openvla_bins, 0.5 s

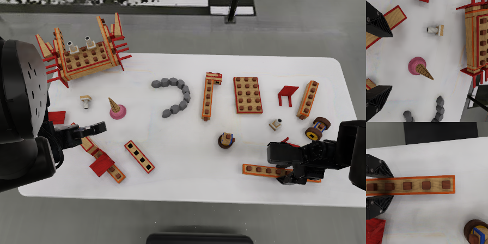R 317 164 691, -9 40 91, 10 -91 41, 32. L -285 16 674, 17 -18 97, 97 -14 -19, 85. Camera 740, 0 -39 -92

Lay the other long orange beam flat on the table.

148 142 132 133 135 106 0 82 119 136 124 115 134 211
